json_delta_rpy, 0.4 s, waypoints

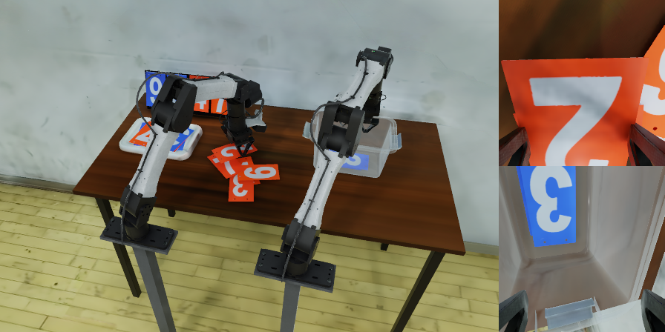R 482 -358 188, 28 -7 -96, 96 4 27, 86. L 394 43 57, 0 -2 -100, -73 -68 1, 74. Camera -619 -273 943, 71 19 -68, 26 -97 0

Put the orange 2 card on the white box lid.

{"right": {"position": {"x": 0.0, "y": 0.2, "z": -0.2}, "rotation": {"roll": 0.1, "pitch": 0.0, "yaw": 0.0}, "grip": 0.88}, "left": {"position": {"x": 31.5, "y": 169.0, "z": 7.1}, "rotation": {"roll": 1.1, "pitch": 0.6, "yaw": 24.5}, "grip": 0.72}}
